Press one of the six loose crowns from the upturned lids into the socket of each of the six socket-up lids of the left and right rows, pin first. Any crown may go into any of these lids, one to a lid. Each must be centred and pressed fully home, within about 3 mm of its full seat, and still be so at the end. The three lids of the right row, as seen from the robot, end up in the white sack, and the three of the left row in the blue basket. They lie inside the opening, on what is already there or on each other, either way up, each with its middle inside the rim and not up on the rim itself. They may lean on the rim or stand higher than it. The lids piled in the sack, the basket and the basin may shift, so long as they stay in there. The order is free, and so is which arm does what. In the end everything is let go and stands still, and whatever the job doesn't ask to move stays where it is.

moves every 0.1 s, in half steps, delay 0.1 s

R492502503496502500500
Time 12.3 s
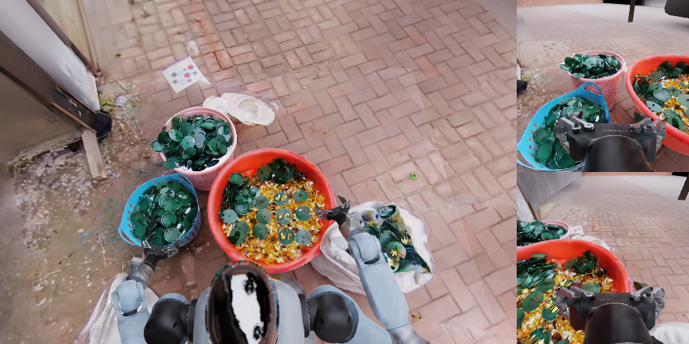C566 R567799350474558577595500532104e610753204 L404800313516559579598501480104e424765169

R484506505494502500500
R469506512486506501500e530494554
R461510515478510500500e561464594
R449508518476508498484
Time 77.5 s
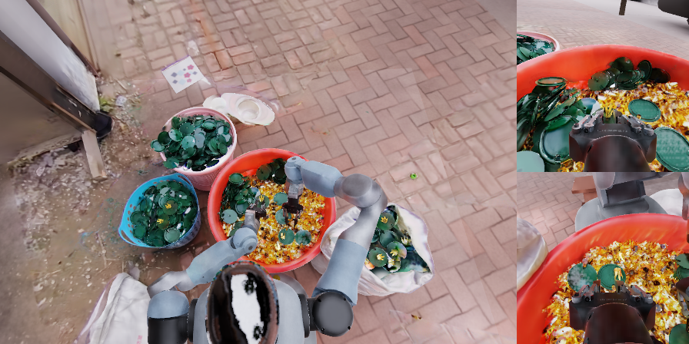C566 R533831323497579439402510518030e581711321 L501839362522561576597490480021e409792253

L498528494
L495526492
L493528492
L493526492
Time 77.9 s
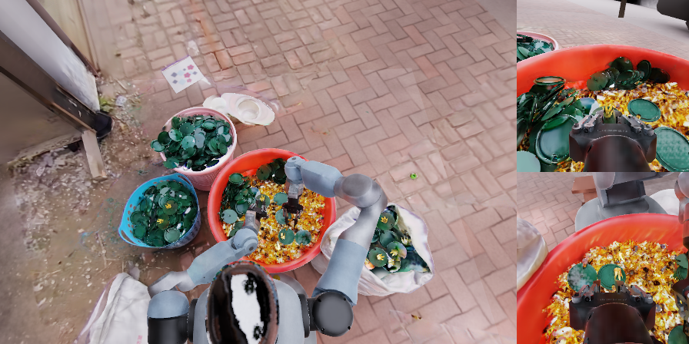C566 R533831323497579439402510518030e581711321 L501840363522560577597490480021e410793253

L493526490e494496506
L493518492e494496506
L493518492
L492514495
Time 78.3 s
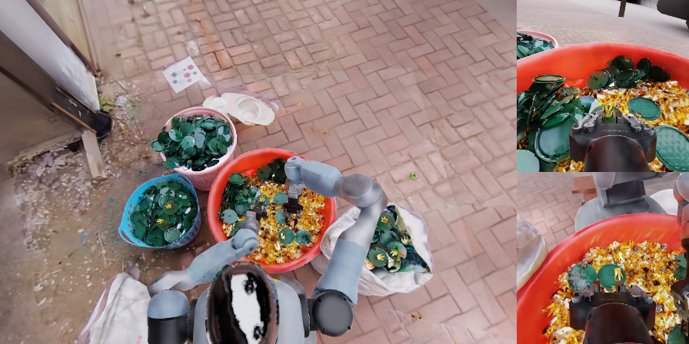C566 R533831323497579439402510518030e581711321 L501841363522560577597490480021e409792254

L492510495
L496500496
L500492498
L510484503
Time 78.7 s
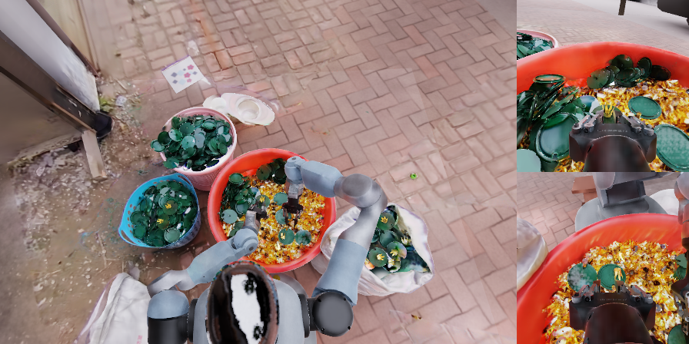C566 R533831323497579439402510518030e581711321 L501842362522562576597491479021e409792254

L519478507
L515456507
L505438508e494492522
L501444508e488490525
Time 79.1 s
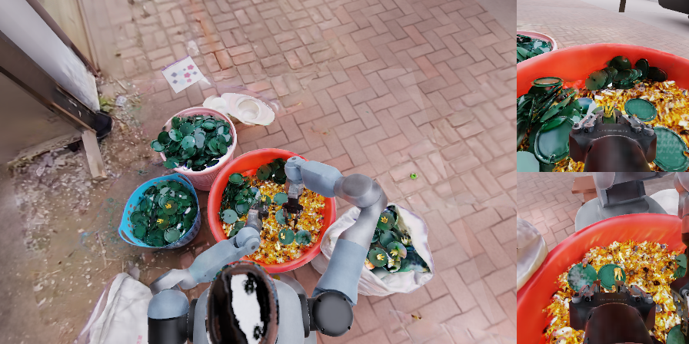C566 R533831323497579439402510518030e581711321 L503837362521563575598491480021e411792255

L502460506
L502482502
L502490502
L502494502
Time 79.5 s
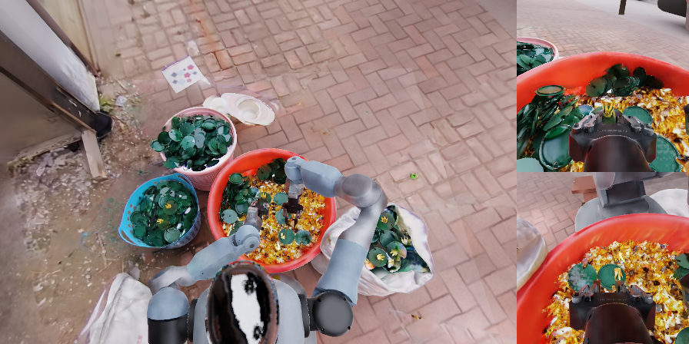C566 R533831323497579439402510518030e581711321 L503831363521562575598491480021e410791258

L502494502
L502494502
L502496502
hold
hold
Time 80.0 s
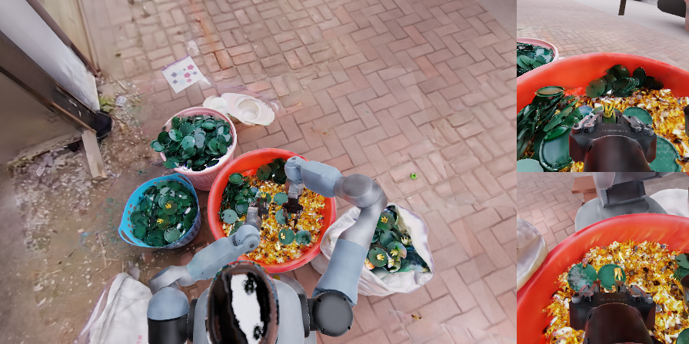C566 R533831323497579439402510518030e581711321 L503831363521562576597491480021e409791258

hold
L498482500
L496464498
L470428500502496500490
L444404502500492500490e463480515
R490502499498502498500 L410406502500486500490e445474510
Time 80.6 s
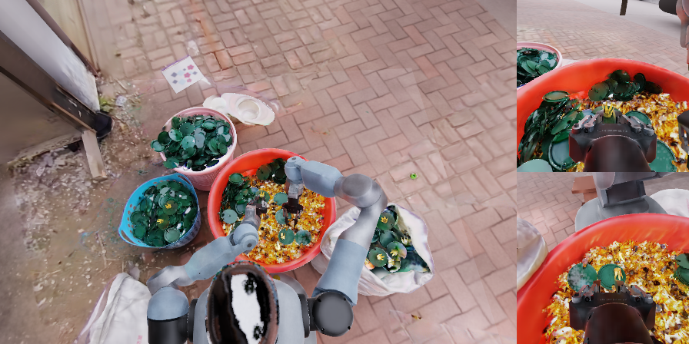C566 R533831323497579439402510518030e581711321 L501824362520562575598492480021e409791258

R482504497 L390418504502484502490
R463516491498504496500 L375444497500482502490
R453528483498506496500 L369460495500480500490
R464540468e486534505 L363476495498480502490e418454470
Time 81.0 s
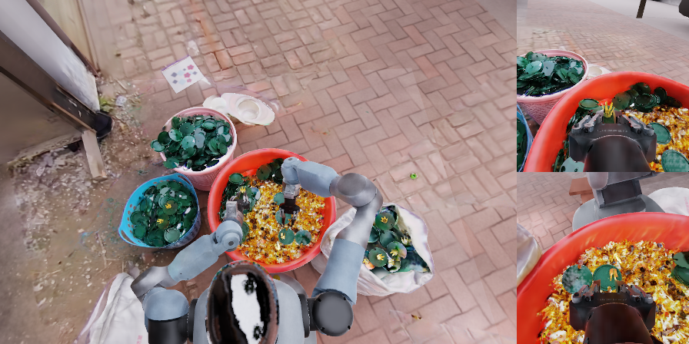C566 R528833322497578438403512520030e578713322 L476808362510563577599492494021e395785256

R487548461 L363486495498480502490e414444470
R495540462 L360492498500480504490
R496528470 L361500494498480502490
R497516484 L361510492498480502490
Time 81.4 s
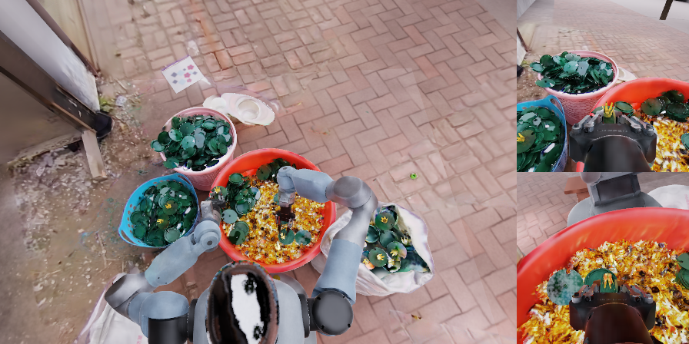C566 R525840316497578438403513521030e576719323 L451806362499564577600493506021e381776250

R499508490 L361514496498480502490
R500504496500500500470 L363524493496480502490
R500502496500500500470 L357528494498480504490
R500500496500500500478 L359536492496480504490
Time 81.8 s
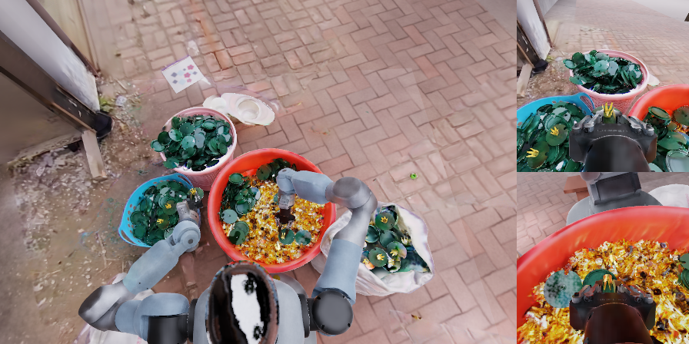C566 R525843315497578438403512521022e576720322 L421809361487565575597494522021e368763239

R500500496500500500478 L359542492496478504490e479464457
R498500498500500500478 L359548494496478504490e489476459
L361558492496478504490
L365566491496478502490
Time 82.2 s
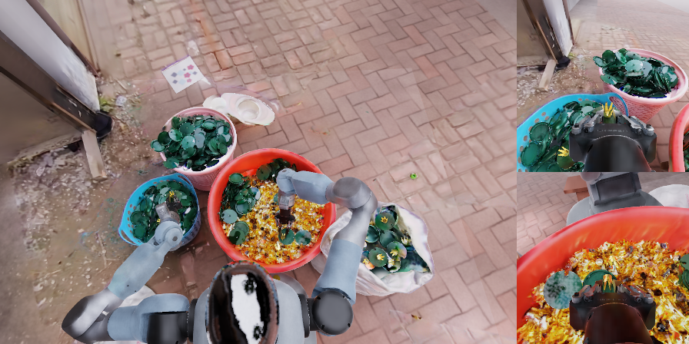C566 R525843314497578438403512521022e577720322 L394817360476566571593496535021e363755231

L369572491496480502490
L379584490496480504490
L387592490496480504490e525540490
L419600490494484502490e534554496
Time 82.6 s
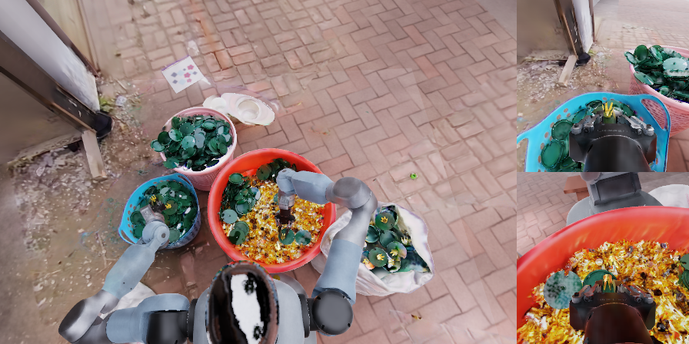C566 R525843314497578438403512521022e576720322 L370831359466566566588498548021e363755228

L435598490496488502490
L466582496498494500490
L479570493
L490552499
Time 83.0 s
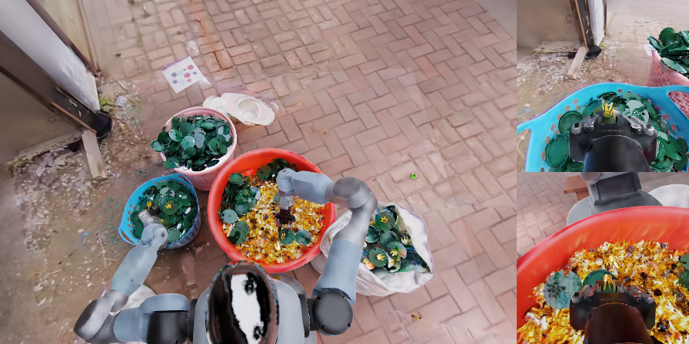C566 R525843314497578438403512521022e576720322 L361849358461567563585499553021e369764229

L492546497
L496530498e516520499
L496520496e514516497
L498510498
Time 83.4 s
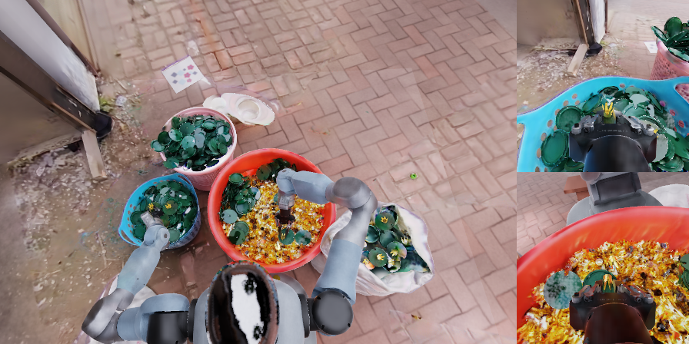C566 R525843314497578438403512521022e576720322 L360856358461567563584499554021e372768230

L502508496
L502508496
L502508496
L504506496
L504506496
L502506496
L502504498
L502504498
L502504498
L502504498
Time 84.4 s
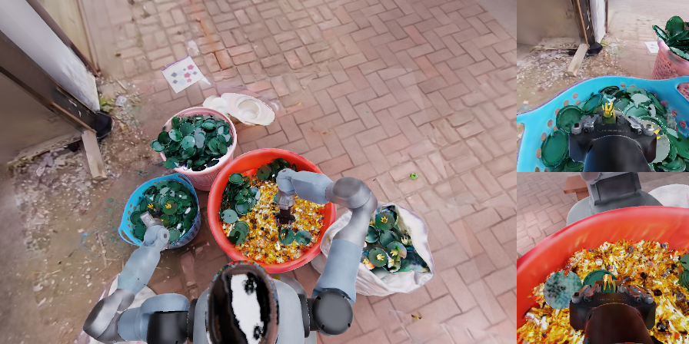C566 R525843314497578438403512521022e577719322 L359857358461567563584499554020e373768229

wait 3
R500484500 L502502500500500500521
R500468500 L502500500500500500521
R512440505516498495490 L502500500500500500517
R521422509531496490490 L492488507502500502505
R526420504545492487490 L492470505
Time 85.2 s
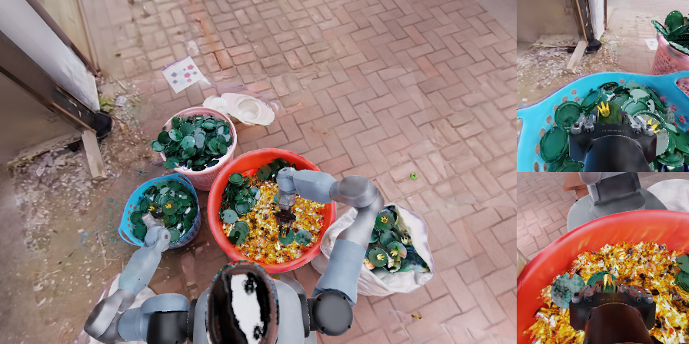C566 R526835316499583444404514523022e581712321 L361859357462568562585499553040e373768229

R532432498555488484490 L496456500
R536448492555488484490 L504422494
R535458490555488484490 L511394487
R539474489553490482490 L512384493e474458472
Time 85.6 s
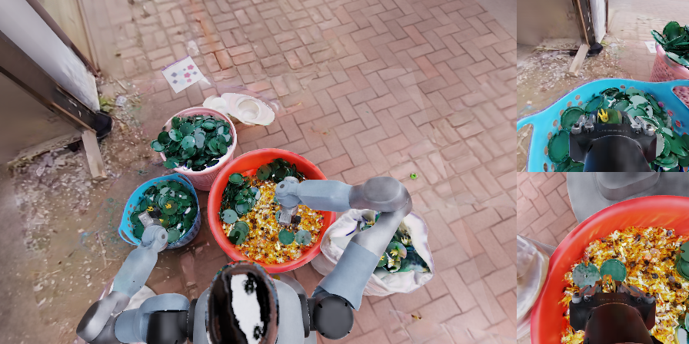C566 R533824319512598483404516524022e591694314 L360848356461568562584500554040e369764227

R537482489553490484490 L516394493e482466475
R535494488549490485490 L512428493
R533500484543492485490 L506450498
R529510482531494488490 L502480496
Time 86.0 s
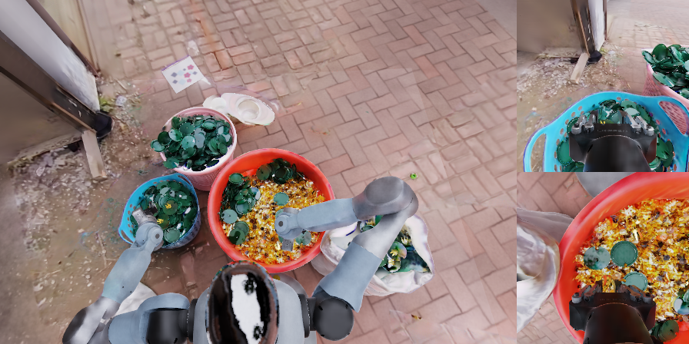C566 R540821321523594523405517526022e590689313 L362830354461568563585499553040e365757223

R525516480523494490490 L500490500
R519516487517496491490e505570514
R515518485514498493490e551606490
R509524485506502498490
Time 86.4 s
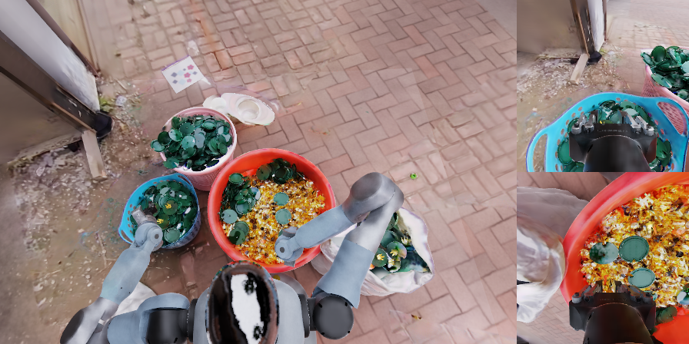C566 R544823321528587541405519525022e584695318 L362828354461567563585499553040e365756222

R509526483500502498490
R506512500e516530493
R506506498e514516493
hold
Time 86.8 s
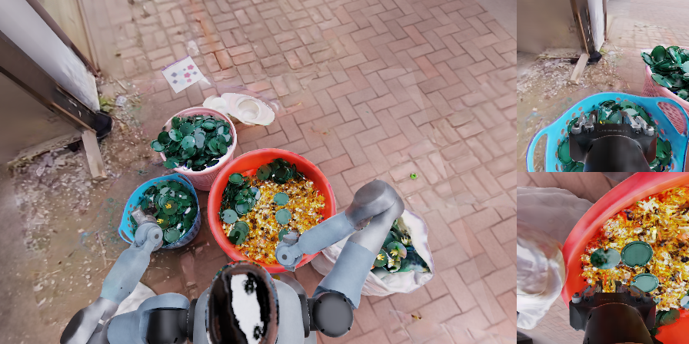C566 R546827318529585543405519526022e590708316 L362828354461567563585499553040e365756222

R504500502
R504500502
R504500502
hold
hold
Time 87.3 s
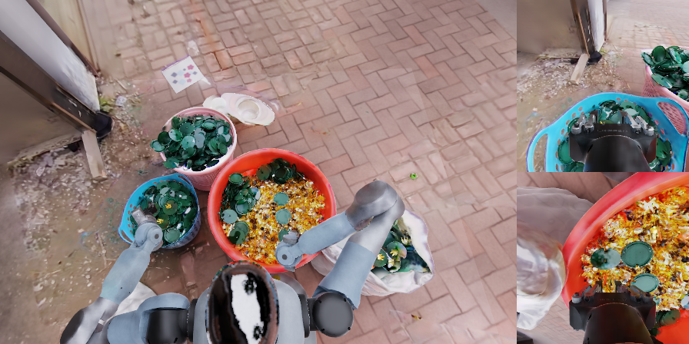C566 R546827318529585543405519526022e591709315 L362828354461567563585499553040e365756222

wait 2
R502504500
R502508500
R504520496
R506530494e511536491
R507534491e513540489
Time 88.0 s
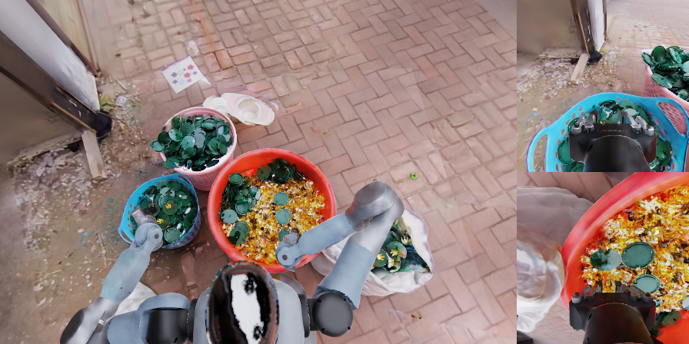C566 R546829318529585544405519526022e591711315 L362828354461567563585499553040e365756222

R507534489
R505528492
R503526492
R503522492e509528491
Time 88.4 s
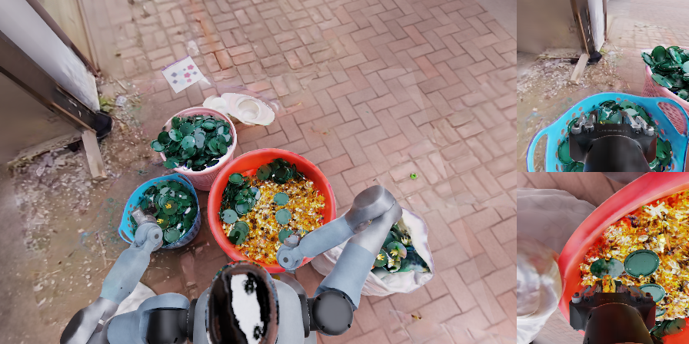C566 R547835317529585543405519526022e592717314 L362828354461567563585499553040e365756222

R503520492e509526489
R503516492
R506514494
R508512493
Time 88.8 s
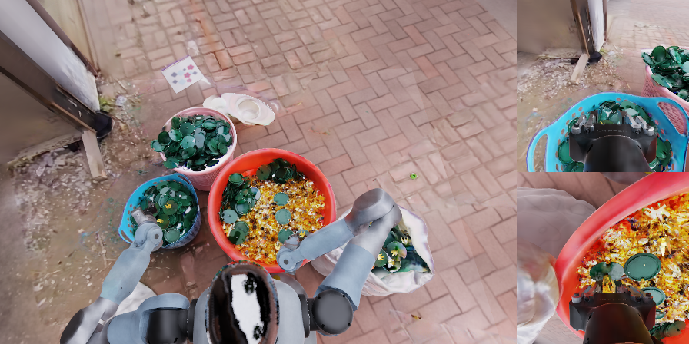C566 R547837316529585544405519526022e593720313 L362828354461567563585499553040e365756222

R508510493
R508508493
R508508493
R506504496
R506500496
R512490497e519496487
R516482499e527490482
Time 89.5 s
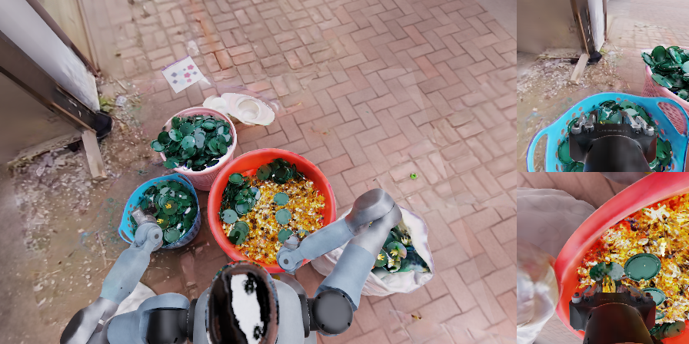C566 R547837316529585544405519526021e593721313 L362828354461567563585499553040e365756222

R506460500
R496440504
R492448507
R494466504
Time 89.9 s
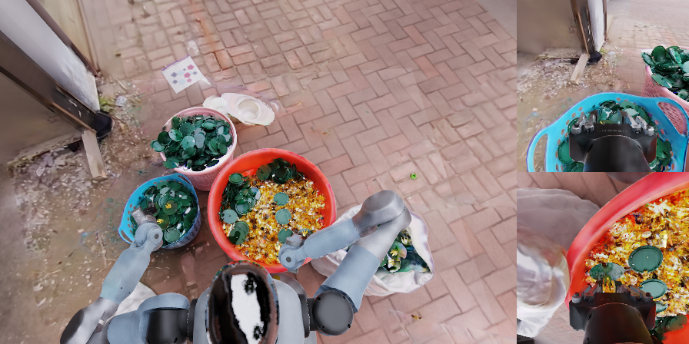C566 R549829317530585543406520527021e598716310 L362828354461567563585499553040e365756222

R496484500
R496492498
R498498498
hold
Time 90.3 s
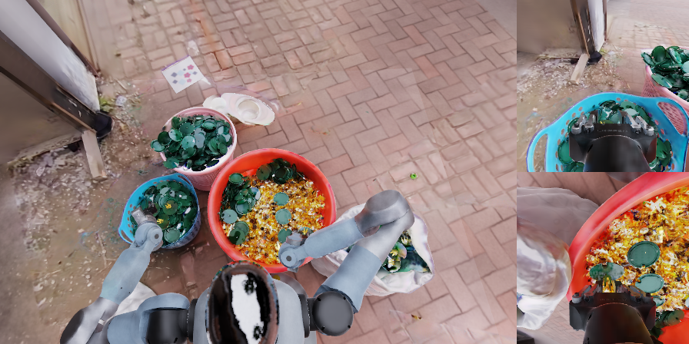C566 R549826317530585543406520527021e599713309 L362828354461567563585499553040e365756222

hold
R500480498
R500462500
R506422500
R510390497500502504490
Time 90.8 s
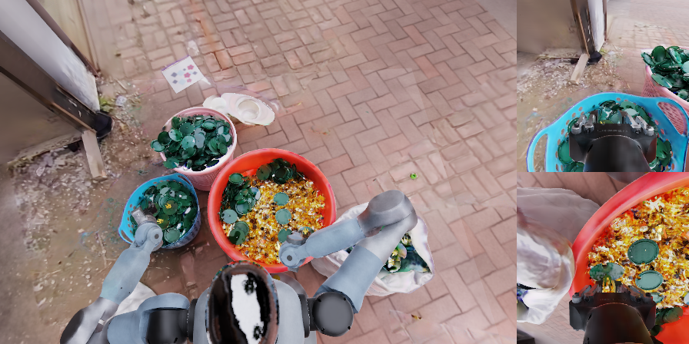C566 R550821317530585543406520526021e602709306 L362828354461567563585499553040e365756222

R516374497493510513490
R524376494487518519490e593410359
R530380504486524523490e585436340
R540388505484528523490
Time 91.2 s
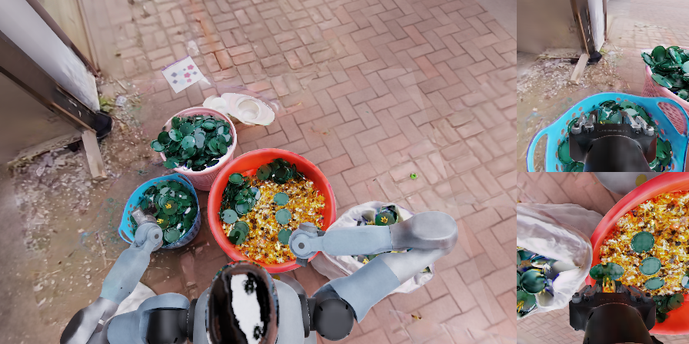C566 R554798313526592530407515534021e617696286 L362828354461567563585499553040e365756222

R541410509485528519490
R539428509487526515490
R538444505487524513490e512480437
R540452505487524511490
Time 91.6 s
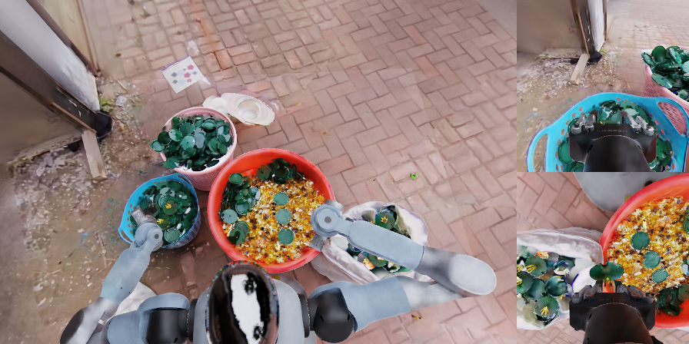C566 R561782312519597515412510547021e627696263 L362828354461567563585499553040e365756222

R548450501483528509490
R556446498481530509490
R584440498476542506490
R604436491472554502490
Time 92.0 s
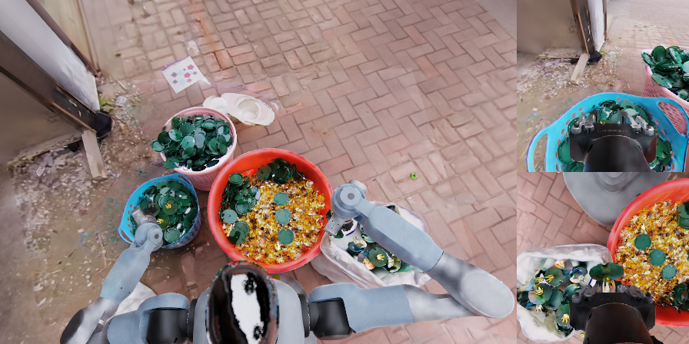C566 R571771309511599495423512563021e625682252 L362828354461567563585499553040e365756222

R622448490479562491490e443382464
R625462487487564481490e442400476
R617486482498562472490
R611504484508558467490
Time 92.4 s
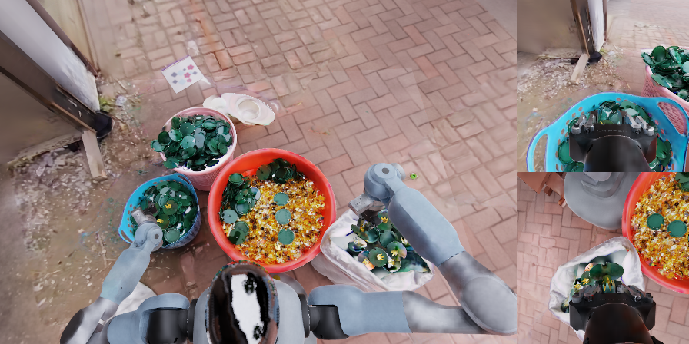C566 R593762306513596477457526586021e615661245 L362828354461567563585499553040e365756222

R595526481516552467490e452440479
R587540484524550464490e445434488
R576564475526546466490
R564586476528544468490
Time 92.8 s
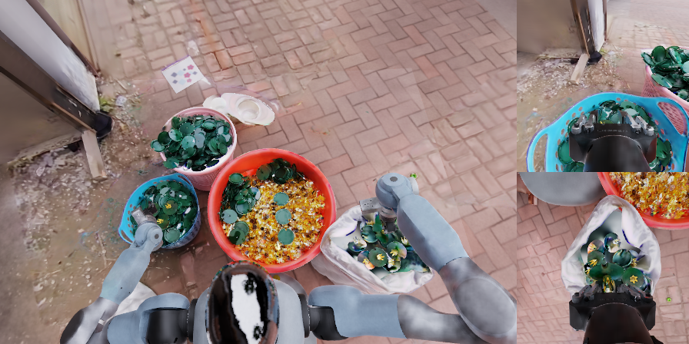C566 R613768305529594484500517599021e608652242 L362828354461567563585499553040e365756222

R539596479521532479490
R521600483513518489490e525530536
R509586487506508496490e517524543
R503570486
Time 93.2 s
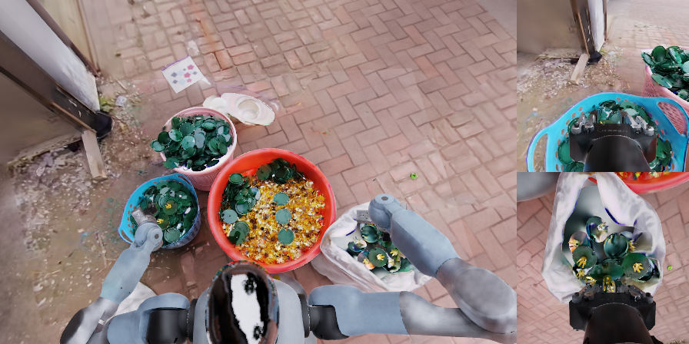C566 R621787303539592491521500598021e612656245 L362828354461567563585499553040e365756222

R500552494
R502542498
R502528500e492496533
R502518500e482484533
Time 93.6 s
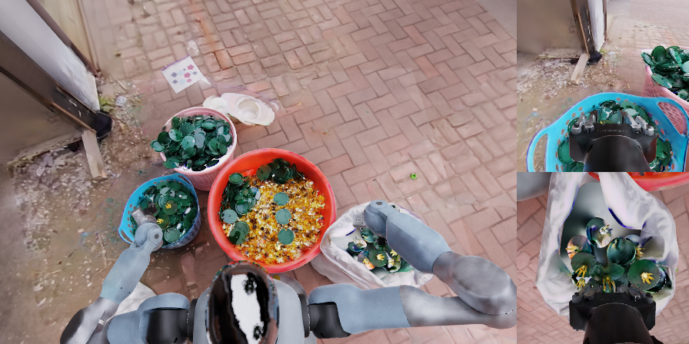C566 R621796302539591490522501598021e615661251 L362828354461567563585499553040e365756222

R506506500
R502504498
R502500500
hold
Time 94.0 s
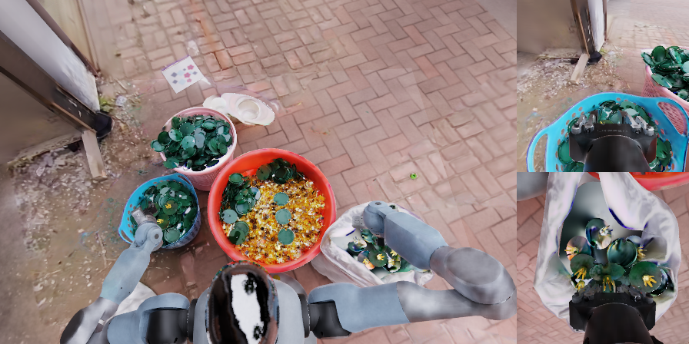C566 R621798302539591490522501598021e613659255 L362828354461567563585499553040e365756222

R502500500500500500519
R500500500500500500519
R502500500500500500516
R502500500500500500505
hold
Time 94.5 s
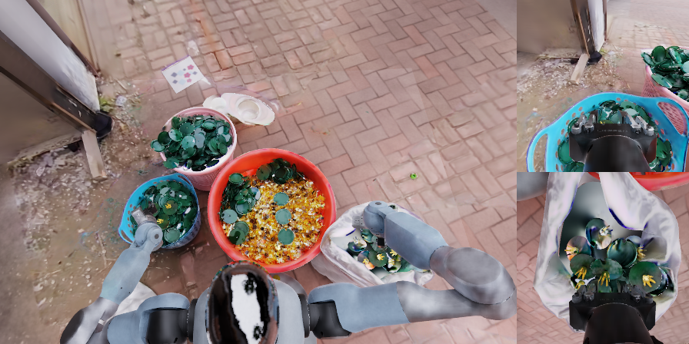C566 R621798302539591490522501598038e613659255 L362828354461567563585499553040e365756222

hold
hold
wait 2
R498482500
R496464502
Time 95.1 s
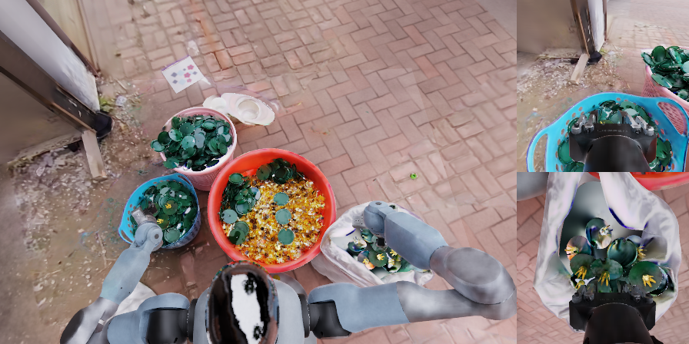C566 R621798302539591490522501598039e612658254 L362828354461567563585499553040e365756222

R492422503e442430480
R488392501e417408464
R494384504
R492398501
